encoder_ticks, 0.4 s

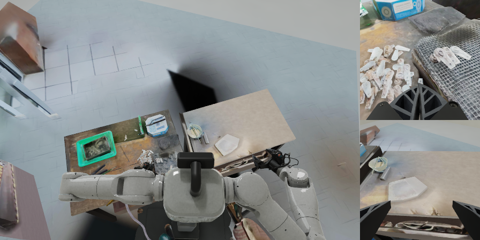R joints 4 50 -32 -122 51 8 34, 258 -395 195, 74 35 -57, 41 -91 -3, 89. L joints 80 -12 -3 -121 -55 -17 40, 245 229 11, 71 -20 -68, -28 -96 0, 1. Camera -191 49 1347, 50 1 -87, 2 -100 0
2098,2616,1689,661,2628,2134,2440,89,2961,1912,2018,667,1423,1850,2504,1

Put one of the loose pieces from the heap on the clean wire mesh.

2098,2616,1689,661,2628,2134,2440,89,2978,1912,2031,663,1443,1836,2520,1
